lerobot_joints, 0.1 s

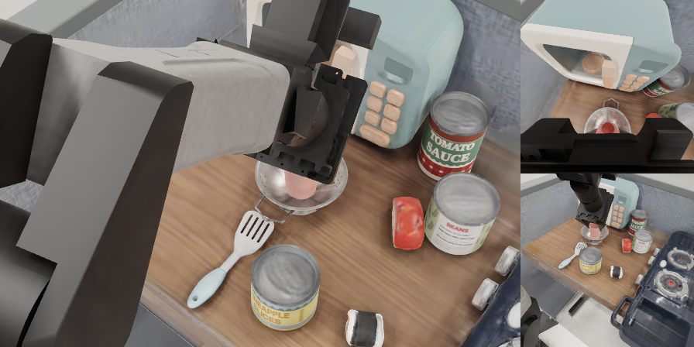R joints 16 94 54 -11 0 0, 368 104 56, 60 17 -78, 27 -96 0, 40. Camera 8 -142 615, 46 39 -80, 64 -77 0
{"j1.pos": 15.8, "j2.pos": 94.3, "j3.pos": 53.8, "j4.pos": -11.1, "j5.pos": 0.1, "j6.pos": 0.2, "grip.pos": 55}

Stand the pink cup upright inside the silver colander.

{"j1.pos": 15.8, "j2.pos": 94.3, "j3.pos": 53.8, "j4.pos": -11.1, "j5.pos": 0.1, "j6.pos": 0.2, "grip.pos": 84}
